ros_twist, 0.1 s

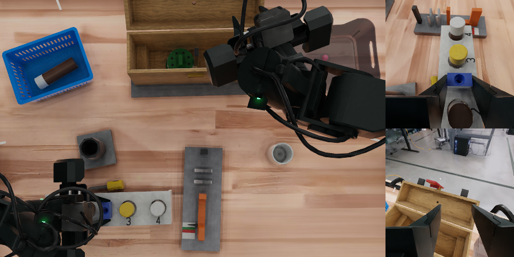R 238 -86 233, 82 31 -49, 35 -93 1, 40. L -66 166 80, 2 -67 -74, -100 -3 0, 30. Camera 2 1 858, 11 0 -99, 0 -100 0

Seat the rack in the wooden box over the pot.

right_twist: {linear: {x: 0.000, y: 0.000, z: 0.000}, angular: {x: 0.00, y: 0.00, z: 0.00}}
right_gripper: {position: 0.040}
left_twist: {linear: {x: 0.021, y: -0.001, z: 0.154}, angular: {x: 0.06, y: -0.02, z: -0.02}}
left_gripper: {position: 0.000}
